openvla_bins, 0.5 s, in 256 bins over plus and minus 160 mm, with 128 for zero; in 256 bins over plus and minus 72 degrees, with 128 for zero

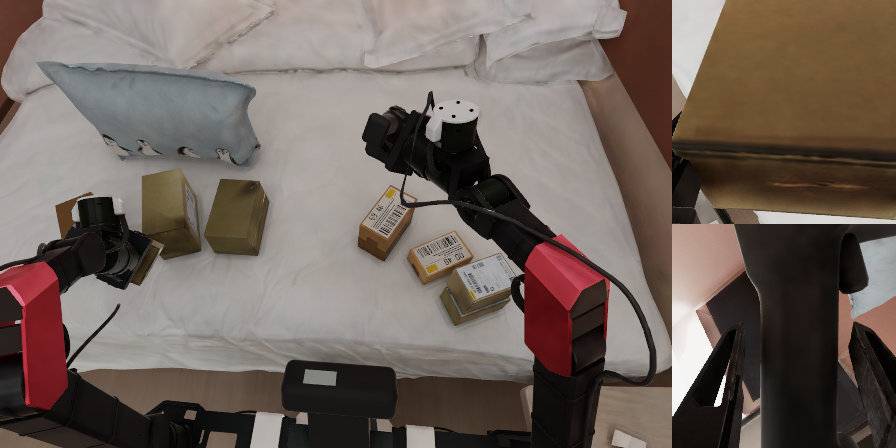R 91 -173 675, -44 -58 68, -39 81 43, 44. L -405 74 786, -18 12 98, 41 -89 18, 77. Camera 919, -2 -52 -85

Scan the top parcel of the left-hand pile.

128 128 128 128 128 128 0 168 142 160 103 144 107 95
